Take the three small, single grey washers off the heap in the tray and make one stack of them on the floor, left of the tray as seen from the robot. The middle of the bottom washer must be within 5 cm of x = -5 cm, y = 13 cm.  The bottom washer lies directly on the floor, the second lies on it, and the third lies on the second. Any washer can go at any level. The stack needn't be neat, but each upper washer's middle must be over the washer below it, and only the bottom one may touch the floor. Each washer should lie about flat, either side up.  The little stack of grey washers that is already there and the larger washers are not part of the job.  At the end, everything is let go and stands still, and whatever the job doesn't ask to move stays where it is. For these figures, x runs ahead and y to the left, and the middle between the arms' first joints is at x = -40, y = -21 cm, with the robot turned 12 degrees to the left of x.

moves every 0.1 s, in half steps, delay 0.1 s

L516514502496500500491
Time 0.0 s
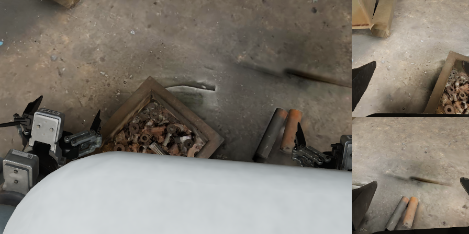C577 R565742304498556583600499504102e575668157 L456744313518559579597502476102e423670172

L533528504492500501491
L568554511482498502461e509556545
L592574512474498505465e520578568
L615582518470502503460
L615590518466500504464
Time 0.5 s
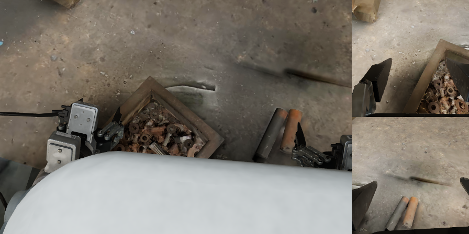C577 R565742304498556583600499504102e575668157 L473759314515573566597501477057e427681182

L596600518476498503475
L580610515484500502488e531556583
L544612501488500503500e490536570
L525598503
L510572497
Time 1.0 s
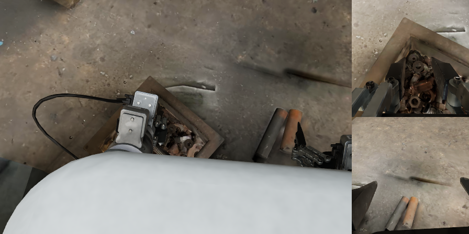C577 R565742304498556583600499504102e575668157 L490783318513581557598499479032e437695199

L504550496e475508531
L500522500e472504523
L496510500
hold
hold
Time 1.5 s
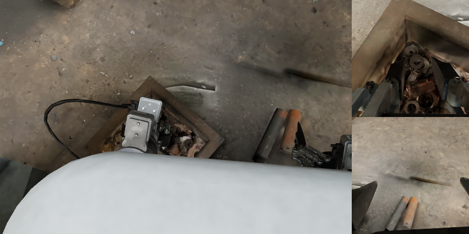C577 R565742304498556583600499504102e575668157 L490790317513582556598500479032e434697204

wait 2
L498506498
L496514496
L496516496e468502522
L498516498e461502528
L498508502502502502480
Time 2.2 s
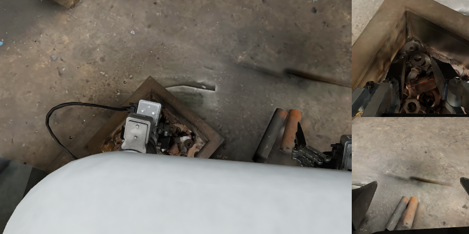C577 R565742304498556583600499504102e575668157 L489792317512582556598500479032e432697205

L502504500500502500480
L498504496498500500486
L498502498500500500494
L498502496500500500494
L498502496498500500494
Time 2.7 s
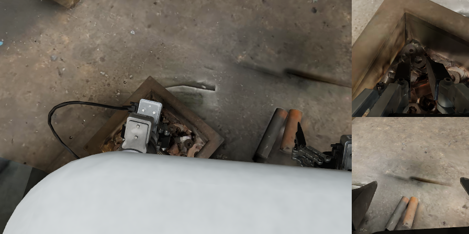C577 R565742304498556583600499504102e575668157 L490792317513581557598499478019e429697207

L498494496498500500504
L498486496
L498476498
L498472498e467494514
L498480500e470496515
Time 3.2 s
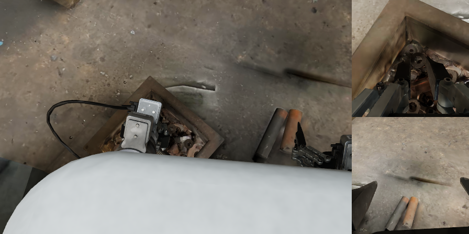C577 R565742304498556583600499504102e575668157 L489789316513582555598499479019e428697207

L501488506
L504496502
hold
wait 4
L502478502
L502460502
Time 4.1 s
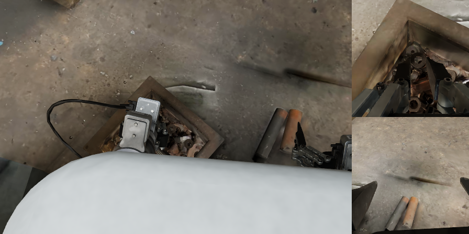C577 R565742304498556583600499504102e575668157 L490787317513582556598500478019e423696209

L487424507
L471400513e450484505
L438406539502516500500e388466544
L416428556504534500500
L391460568504542504500
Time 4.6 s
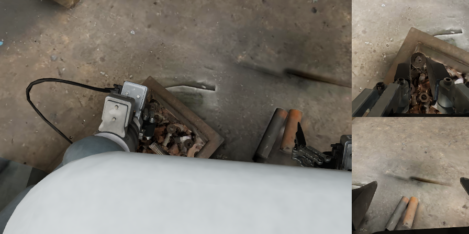C577 R565742304498556583600499504102e575668157 L479768322520582553594498466019e407688216

L396484564502546502500e347396609
L392508560502546504500e372390613
L391524556503548506500
L408562544500548504500
L410592544498544504500
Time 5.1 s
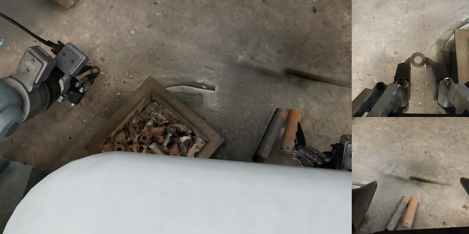C577 R565742304498556583600499504102e575668157 L458770336543580541570499428019e382670238

L432620526496528504500
L448626522498514504500
L474614503496506502500
L472594505
L481562506
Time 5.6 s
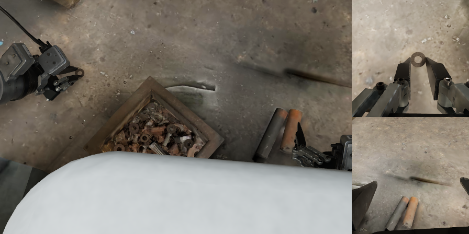C577 R565742304498556583600499504102e575668157 L449796340548582533557500418019e387676249

L486542502
L488524503
L494516501
L498508500500500500514
L498504500500500500514
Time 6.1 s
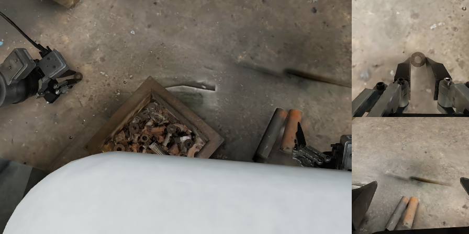C577 R565742304498556583600499504102e575668157 L448802340547582533558499418021e391680251

L498502500500500500511
hold
hold
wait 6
L506482497
L511462495
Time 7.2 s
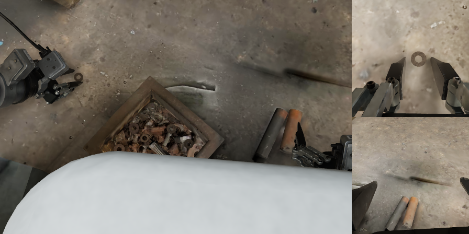C577 R565742304498556583600499504102e575668157 L448802340547582532558499418032e390678250

L523420487
L534390480
L563380469
L586386456
L612420437502504496500
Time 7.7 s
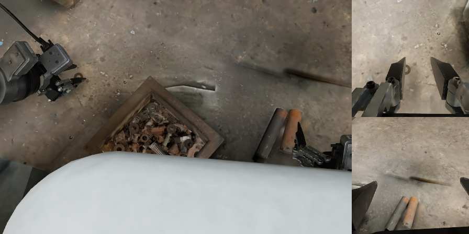C577 R565742304498556583600499504102e575668157 L457779334546583533559500419032e383671244

L621450430
L628480420500504498500
L628494418
L618520425
L609542430
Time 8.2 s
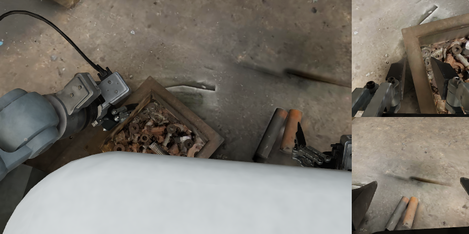C577 R565742304498556583600499504102e575668157 L486774317547582534557501418032e387676239

L575562448
L546572461
L516560480
L509542487
L498520498
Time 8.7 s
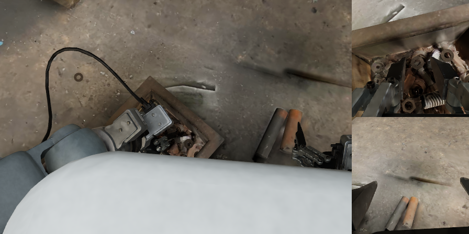C577 R565742304498556583600499504102e575668157 L499788309547582533557500418032e396686236

L498508500
hold
hold
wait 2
L500510500
L500522500
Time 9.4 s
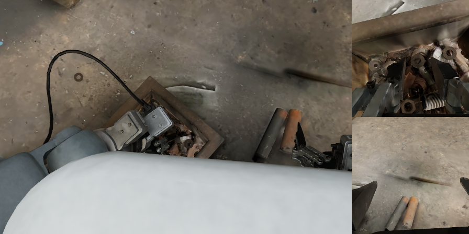C577 R565742304498556583600499504102e575668157 L499789309547582533557500418032e398687236

L498524498
L498518498
L498508498498502500480
L500504498498502500480
L496504500500500500486
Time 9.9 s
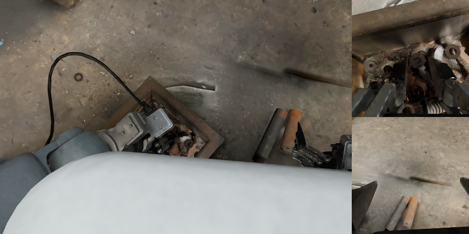C577 R565742304498556583600499504102e575668157 L499792309548582532556500417019e399688237

L496502498500500500494
L496502498500500500494
L496502496500500502494
L494494497498500502504
L496486496
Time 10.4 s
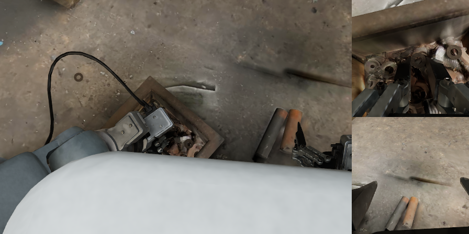C577 R565742304498556583600499504102e575668157 L499792309547582532556500417019e398687237

L498476498
L500470498
L500480498
L500492498e493494507
Le493494507
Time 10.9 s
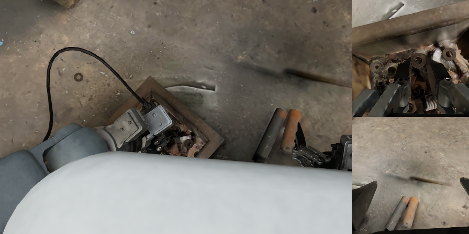C577 R565742304498556583600499504102e575668157 L499788309547582532557500418019e397686237

hold
hold
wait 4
L490484505
L481468510
L453446527
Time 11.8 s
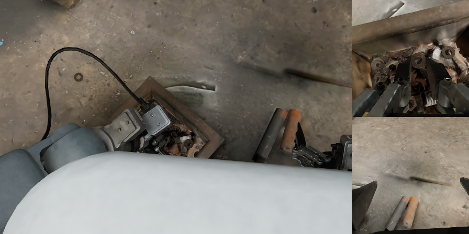C577 R565742304498556583600499504102e575668157 L496785310547582532556500417019e393682238

L434430537
L405438555
L398452560
L385478567
L381496567
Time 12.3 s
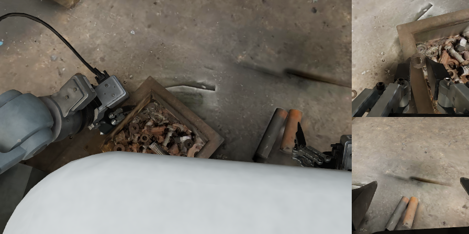C577 R565742304498556583600499504102e575668157 L474772322548582531556499417019e382671241

L378528564
L380550563
L401580547
L418600537
L448600518
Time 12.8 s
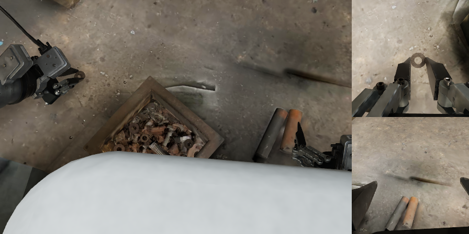C577 R565742304498556583600499504102e575668157 L451785335549581532555500417019e381668246

L455588515
L471560509
L478542504
L488520503
L496508500
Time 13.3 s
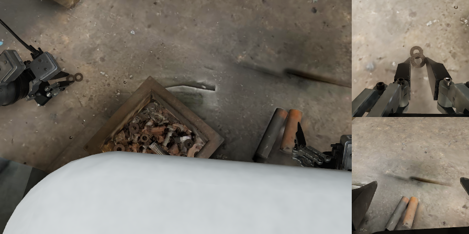C577 R565742304498556583600499504102e575668157 L444798338547582532556500417019e387675250

hold
L500504498
L500504498
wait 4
L511506505
L522512514
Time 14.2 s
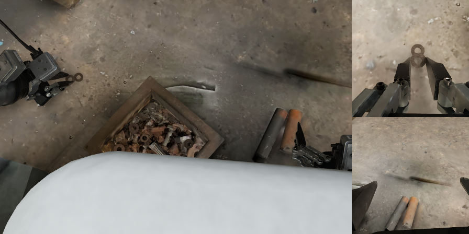C577 R565742304498556583600499504102e575668157 L445799338547582532556500417019e388676250

L522514514
L511516511
L500512504
L500508500
L498504500500500500514
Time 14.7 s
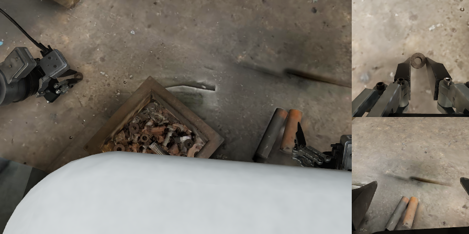C577 R565742304498556583600499504102e575668157 L448802340547582532556500417019e391679252

L500502500500500500514
L502500500502500500511
hold
hold
hold
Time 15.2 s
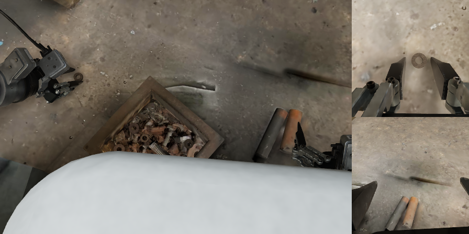C577 R565742304498556583600499504102e575668157 L448802340547582532556500417032e391679252

hold
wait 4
L506478497
L511458493
L528416483500502498500
L545388473500506498500
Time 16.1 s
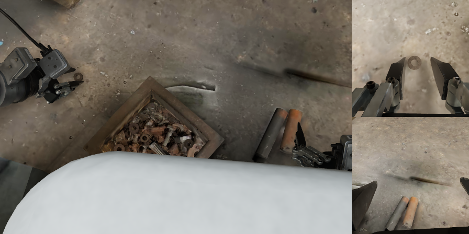C577 R565742304498556583600499504102e575668157 L450794338547582532557500418032e387675250

L578388459502518498500
L604402442502526498500
L620442424500530498500
L626472420500532498500
L630492415498530498500e528536501
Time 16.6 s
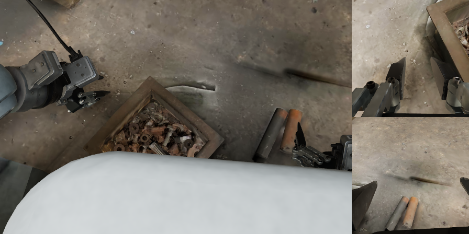C577 R565742304498556583600499504102e575668157 L473776323552582522538500408032e382670247

L628494420500528498500e536544502
L622516422500518496500
L614536423498510498500
L588552436
L563560451
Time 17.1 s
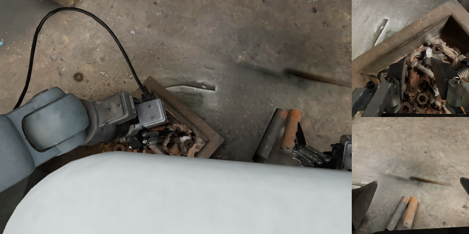C577 R565742304498556583600499504102e575668157 L503781305556581514525500403032e392680247

L531552470
L520538478
L505522491
L502510496
L496504498
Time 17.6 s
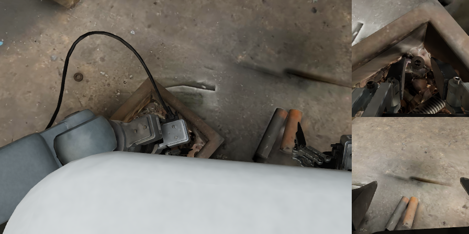C577 R565742304498556583600499504102e575668157 L508788301556582514525500403032e398686246

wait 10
L500512500
L500524500
L502522500
L502514502
L502506504502500500480
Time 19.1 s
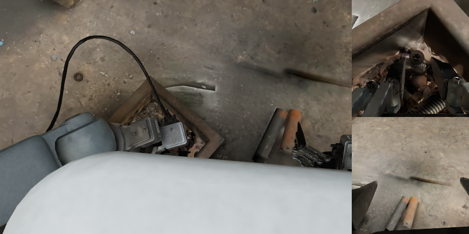C577 R565742304498556583600499504102e575668157 L507792301556582514525499403032e399687246

L500504504500500500480
L498502502500500500486
L498502502500500500494
L498502502500500500494
L498502502500500500494
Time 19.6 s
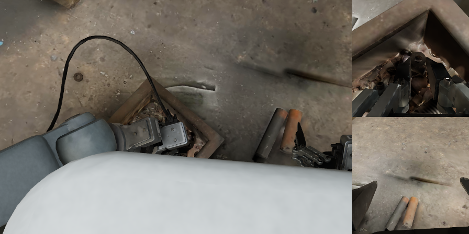C577 R565742304498556583600499504102e575668157 L508792301556582514524500403019e399687246

L498494502500498502504
L498486502
L500474502
L504468502
L504476502
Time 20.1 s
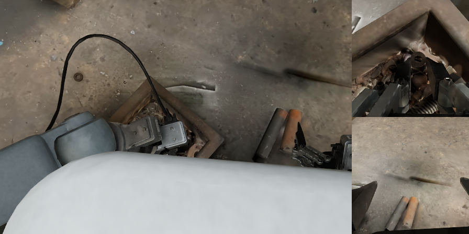C577 R565742304498556583600499504102e575668157 L506789301555582514525500403019e398686246

L506488501
L504496502
L502496502
L502496502
L504496502
L504496502
L504496502
L504496502
L504496502
L504496502
L502498500
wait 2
L489484507
L475468515
L438448537
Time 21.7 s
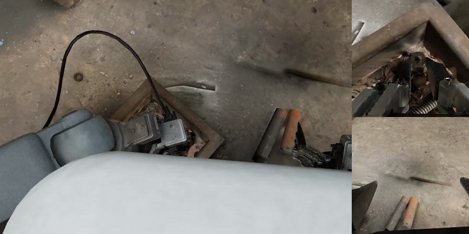C577 R565742304498556583600499504102e575668157 L505785302555582514525499403019e394683246

L415436554
L391450574504494500500
L384468577502490500500
L371490575500486502500
L368500579502484502500
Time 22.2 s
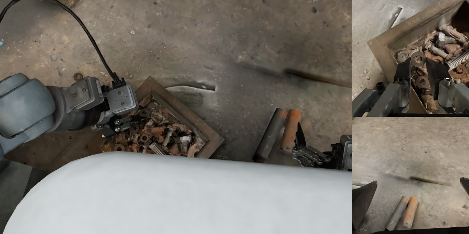C577 R565742304498556583600499504102e575668157 L479774317556581517531499405019e383671247

L369514575500484502500
L369528571498484504500
L383558567500488504500e513516507
L394582560502492502500e532538515
L424594539498494502500
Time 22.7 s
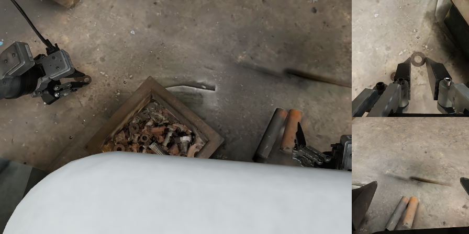C577 R565742304498556583600499504102e575668157 L453783334554581523539500408019e382669249

L439590529498496504500
L464564518
L471546507
L483522506
L494510501
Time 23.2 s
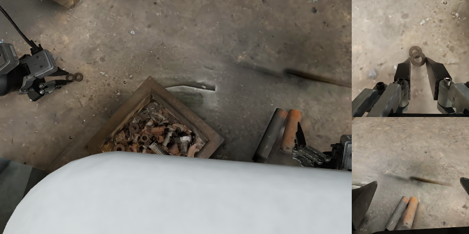C577 R565742304498556583600499504102e575668157 L444797338553582523541500409019e389676253

hold
hold
hold
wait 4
L511506507
L521512512
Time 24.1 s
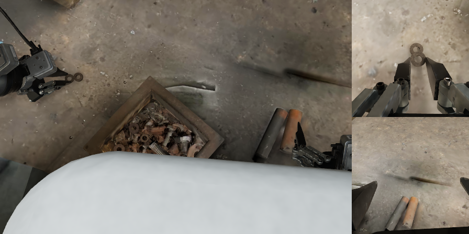C577 R565742304498556583600499504102e575668157 L444798338552582523541500409019e390677254

L523514512
L513514507
L502512504
L498508500
L496504500500498500514
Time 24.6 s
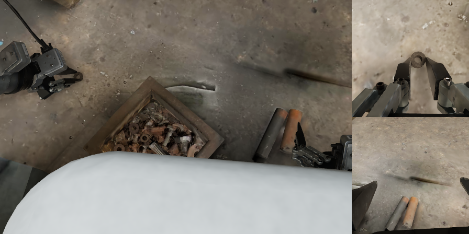C577 R565742304498556583600499504102e575668157 L448801340553582523541500409019e393680256

L498502500500498500514
L500500498500500500511
hold
hold
hold
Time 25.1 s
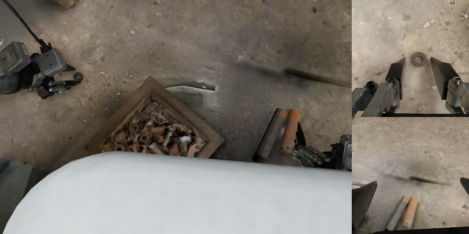C577 R565742304498556583600499504102e575668157 L448801340552582524541500409032e392679255

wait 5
L500486500
L498472500
L496442500500500500512
L494422497500500500512
L494422497502500498521
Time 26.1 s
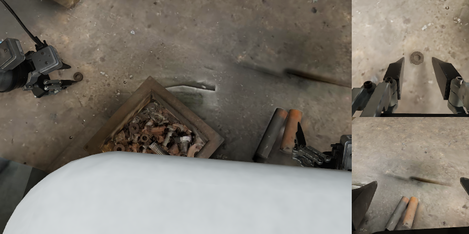C577 R565742304498556583600499504102e575668157 L445792339551582523542500409041e387675253

L497434494502502498515
L499458492500502500513
L500472496500500500506
L502488498
L500496500
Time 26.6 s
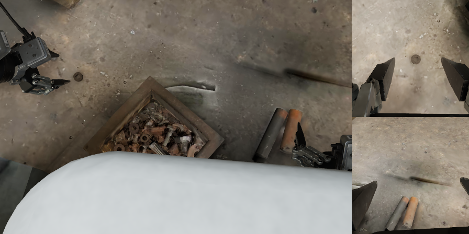C577 R565742304498556583600499504102e575668157 L444781338552582524541500409059e381668250

hold
hold
hold
hold
hold
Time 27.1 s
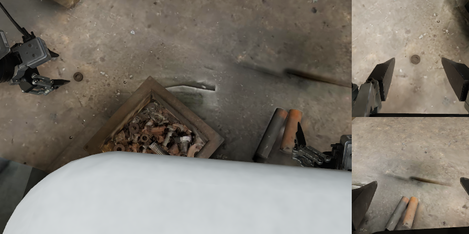C577 R565742304498556583600499504102e575668157 L444781338552582524541500409059e381668250

hold
hold
hold
hold
hold
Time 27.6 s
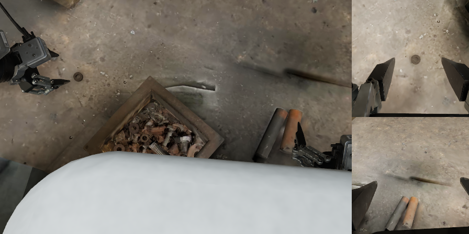C577 R565742304498556583600499504102e575668157 L444781338552582524541500409059e381668250

hold
hold
hold
hold
hold
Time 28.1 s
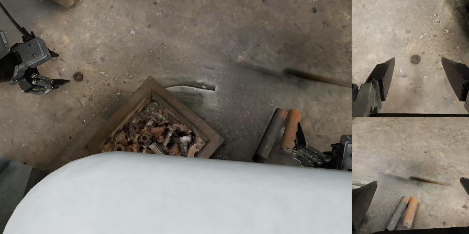C577 R565742304498556583600499504102e575668157 L444781338552582524542500409059e381668250

done
